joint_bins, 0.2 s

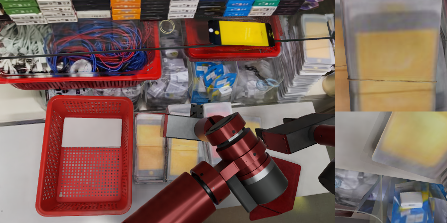R joints 141 -110 53 55 8 -89 28, 509 -182 101, 33 8 -94, -24 97 0, 78. L joints -137 -122 144 -41 -12 83 -48, 514 58 148, 24 -5 -97, -19 -98 0, 78. Camera 367 208 781, 29 -15 -94, -12 -99 12

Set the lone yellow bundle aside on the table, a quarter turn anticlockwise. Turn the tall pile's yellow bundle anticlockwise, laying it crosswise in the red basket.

142 121 128 106 140 127 162 254 128 128 128 128 128 128 128 253
